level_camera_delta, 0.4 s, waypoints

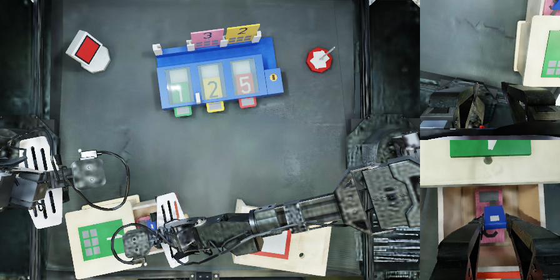R -115 776 -167, -55 83 -11, -19 0 98, 26. L -282 648 -46, 0 100 -1, 20 0 -98, 29. Camera 853, 2 100 5, 100 -2 0

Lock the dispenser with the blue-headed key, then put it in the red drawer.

R494505498499501500488 L500500500500500500501
